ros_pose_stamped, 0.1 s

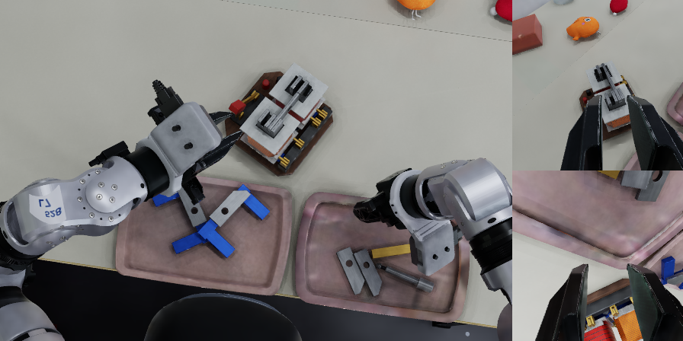R 276 -134 54, 3 39 -92, -62 73 29, 29. L 309 45 195, 66 -61 -44, -72 -67 -15, 19. Camera 84 -18 916, 24 3 -97, 14 -99 0
right_pose: {position: {x: 0.2757, y: -0.1343, z: 0.0541}, orientation: {x: -0.319, y: 0.926, z: 0.185, w: 0.078}}
right_gripper: {position: 0.0291}
left_pose: {position: {x: 0.3093, y: 0.0454, z: 0.1948}, orientation: {x: 0.763, y: -0.374, z: 0.505, w: 0.152}}
left_gripper: {position: 0.0188}

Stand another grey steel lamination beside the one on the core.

right_pose: {position: {x: 0.2572, y: -0.1424, z: 0.0510}, orientation: {x: -0.318, y: 0.930, z: 0.178, w: 0.047}}
right_gripper: {position: 0.0281}
left_pose: {position: {x: 0.3105, y: 0.0464, z: 0.1936}, orientation: {x: 0.765, y: -0.371, z: 0.505, w: 0.150}}
left_gripper: {position: 0.0198}
